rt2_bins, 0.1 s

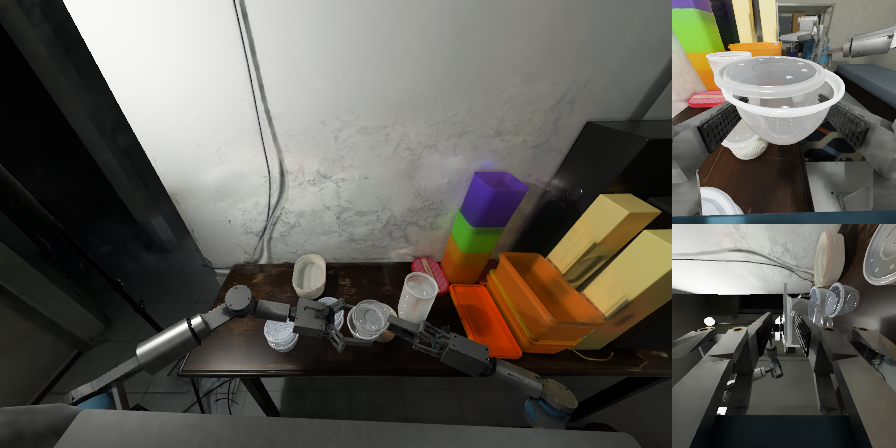R 382 -127 222, 42 91 1, 1 0 -100, 31. L 395 -70 181, 1 -96 -27, -100 -1 0, 85. Base. Camera 49 -2 813, 80 5 -60, 4 -100 -2

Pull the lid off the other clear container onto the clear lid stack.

0 128 128 128 128 128 128 186 128 128 128 128 128 128 51 128 128 128
